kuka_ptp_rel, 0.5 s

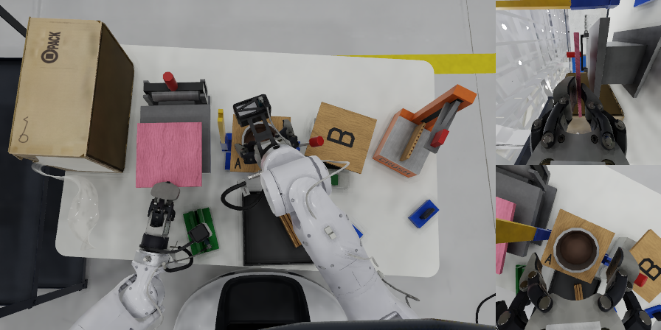R joints -46 -98 60 -86 -91 12 71, 496 3 180, 55 19 -82, 32 -95 0, 114. L joints 66 -46 -32 -85 157 41 -38, 399 219 143, 98 -22 1, 1 0 -100, 6. Camera 300 40 983, 17 0 -99, -3 -100 0

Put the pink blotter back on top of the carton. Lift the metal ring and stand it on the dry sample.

R: PTP_REL {A1 0.37, A2 0.51, A3 -0.74, A4 4.52, A5 1.84, A6 0.77, A7 -4.64}
R: GRIP(114.9)
L: PTP_REL {A1 2.19, A2 12.61, A3 -0.49, A4 -4.34, A5 -2.94, A6 11.09, A7 6.34}
L: GRIP(1.0)
